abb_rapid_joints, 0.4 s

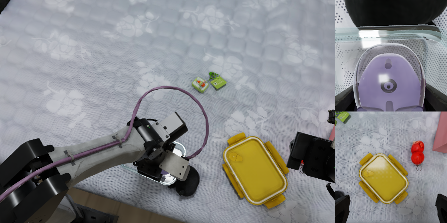R joints -14 75 91 -78 -7 -12, 279 -278 305, 48 0 -87, 0 -100 0, 90. L joints -37 96 55 -45 9 60, 215 38 41, -4 -16 -99, -99 12 2, 61. Camera 81 -24 806, 37 11 -92, 28 -96 0
T_ROB_R: MoveAbsJ [-13.6,74.7,91.4,-78.3,-6.7,-12.2], vmax, fine, tool0;
T_ROB_R: g_MoveTo 89.6;
T_ROB_L: MoveAbsJ [-36.7,96.3,54.6,-44.8,8.6,59.7], vmax, fine, tool0;
T_ROB_L: g_MoveTo 61.2;

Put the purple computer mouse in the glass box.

T_ROB_L: MoveAbsJ [-36.8,98.1,52.4,-40.4,8.2,59.8], vmax, fine, tool0;
T_ROB_L: g_MoveTo 56.9;
